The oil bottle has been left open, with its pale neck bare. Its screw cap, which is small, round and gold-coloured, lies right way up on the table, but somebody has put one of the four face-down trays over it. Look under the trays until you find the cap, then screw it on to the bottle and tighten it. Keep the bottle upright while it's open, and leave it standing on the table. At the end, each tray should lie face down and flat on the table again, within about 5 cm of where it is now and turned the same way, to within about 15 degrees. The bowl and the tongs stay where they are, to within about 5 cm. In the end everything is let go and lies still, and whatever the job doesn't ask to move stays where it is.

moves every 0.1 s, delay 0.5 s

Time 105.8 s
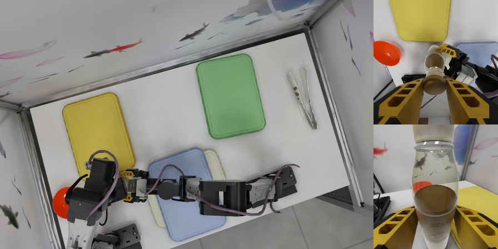C586 R444776219400505504504501600056 L447750219502600499595498531036

R513549495500496486490 L499505498498527502490
R513549495500496486490 L499505498498535502490
R513550494500495486490 L500500500500500500490
R513551494500495485490 L500500500500500500490
R513551494500495485490
R513550494500495485490
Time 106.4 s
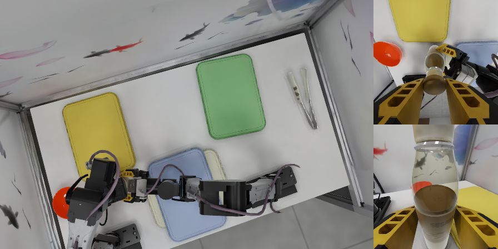C586 R444776219400505504504501600056 L447750219502600499596499529036

R513550494500495486490
R513549494500495486490 L501497500501500500490
R513551494500495485490 L501494501503500499490
R513551494500495485490 L501494501
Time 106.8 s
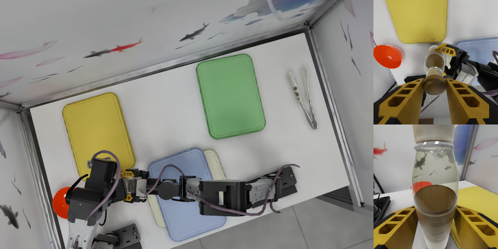C586 R444776219400505504504501600056 L447750219502600499597499525036

R513550494500496485490 L501494501
R513550494500496486490 L501494501
R513549495500496486490 L501494501
R513551495500496485490 L501494501
R513551494500496485490 L501494501
R513550494500496485490 L501494501
R513550495500496486490 L501494501
R513549495500496486490 L501494501502500499528
R513551494500496485490 L501494501502500500528
R513550494500496485490 L501495501502500500523
R513550495500496485490 L500503498
R513549494500496486490 L500508497496500501500
R513549494500496486490 L500508498496500501500
R513550495500496486490 L500508497496500501500
R508535497500496490490 L500496497500501501500
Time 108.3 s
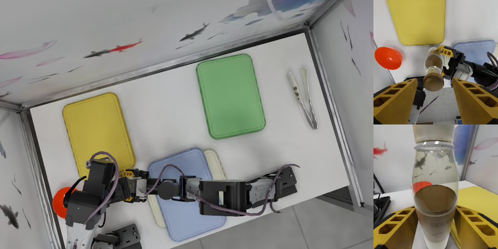C586 R444776219400505504504501600056 L447747220503600504597497525062

R504519500500497495490 L500483497504503502500
R502509499500497498490 L485485496503503502500
R500500499501497500490 L469495495
R498491498501497503490 L457506495497502503500
R498489498501497504490 L466509496495504502500
R497481498501497504490 L467513494495501500511
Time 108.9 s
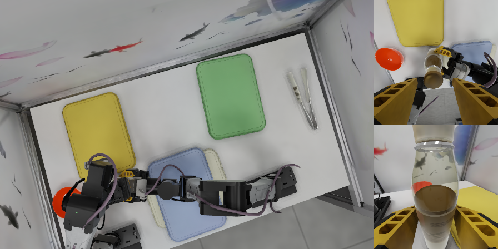C586 R444776219400505503504501600056 L447745220503600507597495524062

R497472499501497505490 L465517494495497499511
R497467499501497506490 L466519493495495498506
R497462499501498506490 L477524494496491496500
R497458499500498507490 L486528496497486493500
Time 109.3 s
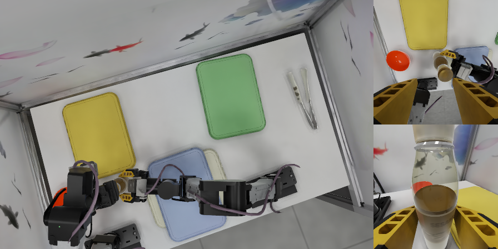C586 R444776219400505503503501600056 L439740219503599513596494526062

R497454500500498508490 L493530496497481492500
R497451501501499510490 L497530496497477490500
R497447501501499511490 L499530496497474490500
R497443502501499512490 L499530496497472490500
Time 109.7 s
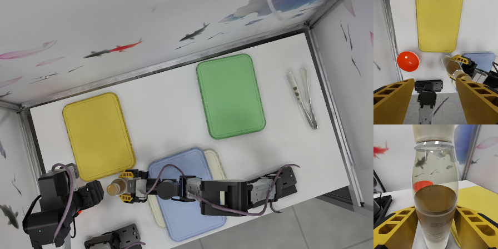C586 R444776219400507502502500600056 L427740218500599515594495533073

R497440502500499513490 L499531495497472489500
R497436502500499514490 L498531495497471489500
R497438502501499514490 L500527494496479491500
R496438502501500514490 L501526494496481491500
